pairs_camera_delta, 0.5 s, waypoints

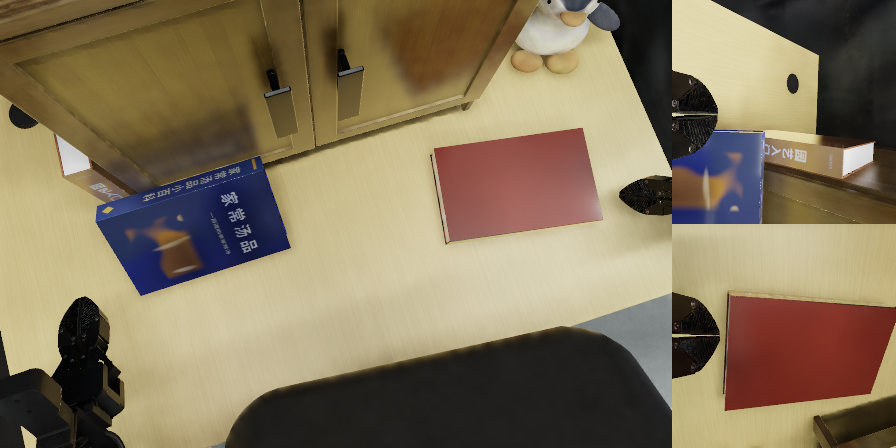R 457 -47 907, -48 -12 87, -14 -97 -21, 0. L -335 114 780, -26 -70 67, 95 -33 2, 0. Camera 969, 0 -18 -98

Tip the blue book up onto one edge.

R: position x=-158 y=+3 z=-35 rotation rx=+6.4 ry=-3.1 rz=-3.6 | L: position x=-15 y=-28 z=+21 rotation rx=-6.9 ry=+24.8 rz=-21.9
